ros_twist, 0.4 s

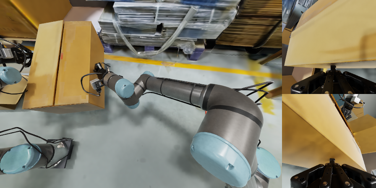R 460 273 343, 61 69 -38, 47 8 88, 0. L 549 637 367, 64 -35 -69, -75 -9 -65, 0. Camera 74 -8 854, 41 1 -91, 1 -100 -1

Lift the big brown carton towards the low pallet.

right_twist: {linear: {x: 0.047, y: 0.026, z: 0.001}, angular: {x: 0.00, y: 0.00, z: 0.10}}
right_gripper: {position: 0.000}
left_twist: {linear: {x: 0.012, y: 0.030, z: -0.001}, angular: {x: 0.01, y: 0.01, z: 0.10}}
left_gripper: {position: 0.000}
